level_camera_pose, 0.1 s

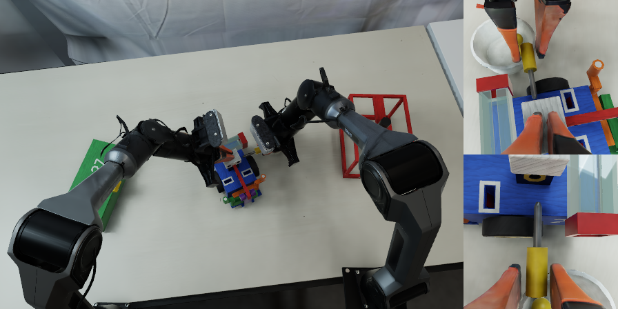R 51 793 352, -43 90 -10, -40 -10 91, 14. L -37 749 312, 67 72 15, 22 -1 -97, 0. Camera 867, -3 92 39, 100 4 0
R513698338457590490460490591014 L491687328567572515522499403000

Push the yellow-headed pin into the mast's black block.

R511698337456589489458490590000 L490691327566574513522498403000
